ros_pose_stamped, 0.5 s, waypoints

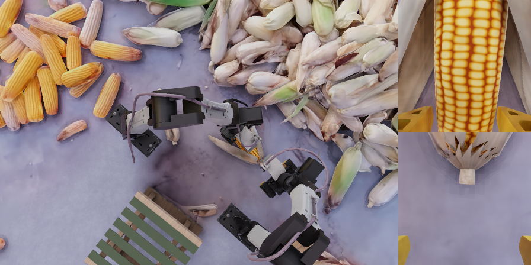R 217 -223 73, 0 26 -97, 99 -11 -2, 89. L 249 -26 46, -3 -33 -94, -99 10 0, 49. Camera 78 4 1186, 7 8 -99, 66 -75 -1
right_pose: {position: {x: 0.2173, y: -0.2226, z: 0.0726}, orientation: {x: -0.738, y: -0.662, z: -0.089, w: 0.096}}
right_gripper: {position: 0.0891}
left_pose: {position: {x: 0.2492, y: -0.0265, z: 0.0462}, orientation: {x: 0.660, y: -0.732, z: 0.113, w: 0.125}}
left_gripper: {position: 0.0488}

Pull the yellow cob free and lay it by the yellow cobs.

right_pose: {position: {x: 0.2174, y: -0.2226, z: 0.0724}, orientation: {x: -0.738, y: -0.662, z: -0.089, w: 0.096}}
right_gripper: {position: 0.0893}
left_pose: {position: {x: 0.2437, y: -0.0212, z: 0.0331}, orientation: {x: 0.664, y: -0.727, z: 0.112, w: 0.131}}
left_gripper: {position: 0.0477}
